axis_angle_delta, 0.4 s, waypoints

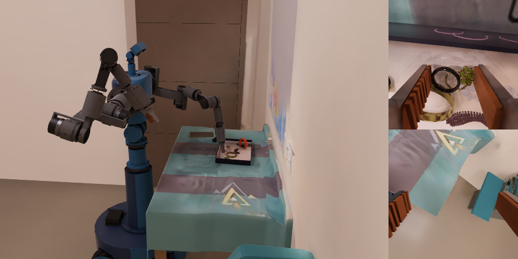R 217 -487 382, 57 0 -82, 48 -81 33, 68. L 496 66 24, 17 -10 -98, 1 99 -10, 32. Camera 517 -1776 818, -10 93 -34, 99 10 0

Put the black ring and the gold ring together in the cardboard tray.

right position: 0.0 0.0 0.0
left position: 0.0 0.0 0.0; gripper: 3.1
